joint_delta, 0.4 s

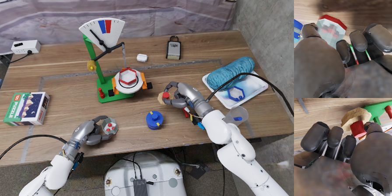R joints -82 -37 -5 -137 -23 -26 12, 468 -131 150, 28 64 -72, -92 40 0, 25, tips -43 -147 235, -42 -182 236, -14 -136 142, 7 -136 145, 23 -142 130. L joints 85 50 15 -111 14 -6 11, 400 135 28, 17 -73 -66, 97 22 0, 59, tips -43 130 233, -43 205 234, -12 139 144, 10 141 147, 28 145 133. Camera 98 -4 788, 50 -7 -86, -13 -99 0

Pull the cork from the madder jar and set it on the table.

R577557407590454462436475t500500500i500500500m500500500l500500500 L500500500500500500500457i500500500r500500500
